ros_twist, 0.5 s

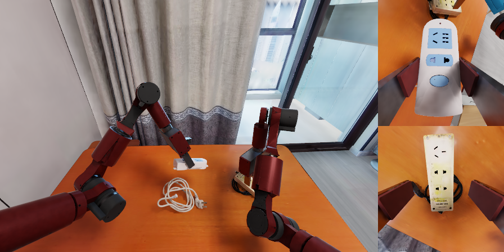R 538 -271 91, -6 -10 -99, -61 79 -5, 83. L 527 6 192, -19 -47 -86, -84 -38 39, 52. Base. Camera 89 0 649, 83 0 -56, 0 -100 0

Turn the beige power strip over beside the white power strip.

right_twist: {linear: {x: 0.000, y: -0.002, z: -0.014}, angular: {x: -0.10, y: 0.13, z: 0.01}}
right_gripper: {position: 0.083}
left_twist: {linear: {x: 0.000, y: 0.000, z: 0.000}, angular: {x: 0.00, y: 0.00, z: 0.00}}
left_gripper: {position: 0.011}
cmd_vel: {linear: {x: 0.000, y: 0.000}, angular: {z: 0.000}}
